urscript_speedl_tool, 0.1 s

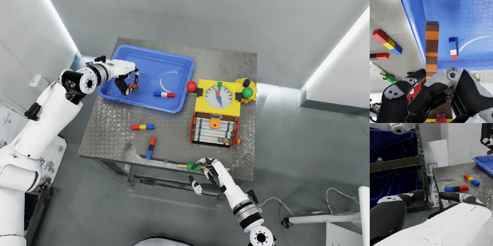R 16 687 149, -96 15 22, 24 13 96, 21, tips -5 116 210, -5 154 203, -15 117 145, -33 120 143, -51 125 142. L -174 696 445, 61 76 -22, 34 0 94, 13, tips 86 107 175, 86 152 179, 74 120 126, 90 120 117, 107 125 111. Camera 799, 0 91 41, 100 0 0

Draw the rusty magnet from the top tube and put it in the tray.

speedl(in_tool([0.000, 0.000, 0.000, 0.00, 0.00, 0.00]), a=5) # right
rq_move(189) # right
set_thumb([0.000, 0.000, 0.000]) # right
set_index([0.000, 0.000, 0.000]) # right
set_middle([0.000, 0.000, 0.000]) # right
set_ring([0.000, 0.000, 0.000]) # right
set_little([0.000, 0.000, 0.000]) # right
speedl(in_tool([0.186, 0.110, 0.055, 0.04, 1.13, 0.13]), a=5) # left
rq_move(255) # left
set_thumb([0.000, 0.000, 0.000]) # left
set_index([0.000, 0.000, 0.000]) # left
set_middle([0.000, 0.000, 0.000]) # left
set_ring([0.000, 0.000, 0.000]) # left
set_little([0.000, 0.000, 0.000]) # left
